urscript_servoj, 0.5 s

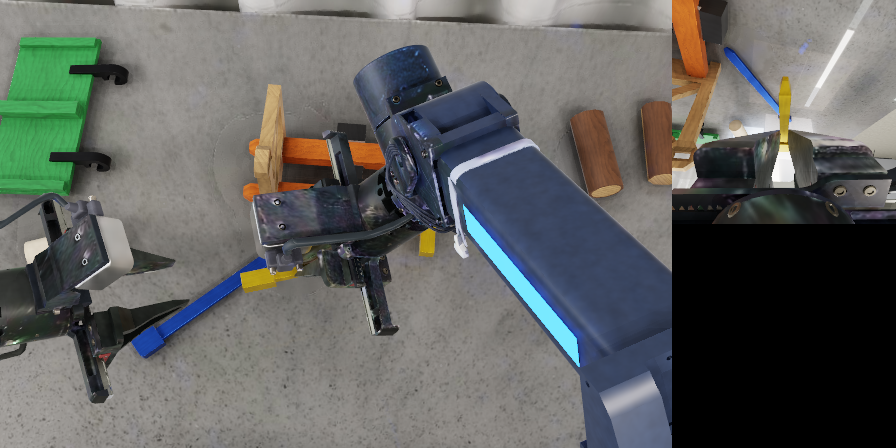R joints 24 134 101 -49 -38 -77, 385 32 131, -15 58 -80, -97 -22 2, 8. L joints 7 113 49 -5 58 62, 361 148 147, 31 -82 -48, 93 37 -4, 34. Camera 163 2 834, 35 1 -94, 2 -100 0
servoj([0.4177, 2.3426, 1.7553, -0.8545, -0.6585, -1.3456]) # right
rq_move(231) # right
servoj([0.1268, 1.9686, 0.8632, -0.0954, 1.0074, 1.0858]) # left
rq_move(151) # left

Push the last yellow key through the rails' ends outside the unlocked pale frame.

servoj([0.4524, 2.4713, 2.0071, -1.0473, -0.6753, -1.4276]) # right
rq_move(255) # right
